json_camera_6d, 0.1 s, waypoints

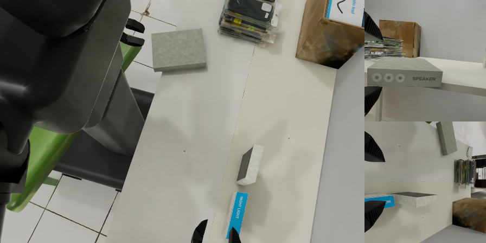R 87 255 707, 23 -59 77, 96 27 -8, 59. L -137 -304 1051, 97 26 4, -13 33 93, 69. Camera 969, 0 -28 -96
{"right": {"position": [0.087, 0.255, 0.707], "rotation": [0.160, -0.761, -0.629, 0.959, 0.271, -0.084], "gripper": 0.059}, "left": {"position": [-0.137, -0.304, 1.051], "rotation": [-0.225, 0.909, -0.352, -0.128, 0.331, 0.935], "gripper": 0.069}}

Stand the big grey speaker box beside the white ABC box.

{"right": {"position": [0.087, 0.255, 0.707], "rotation": [0.161, -0.761, -0.628, 0.959, 0.272, -0.084], "gripper": 0.060}, "left": {"position": [-0.133, -0.299, 1.068], "rotation": [-0.255, 0.914, -0.317, -0.072, 0.308, 0.948], "gripper": 0.069}}
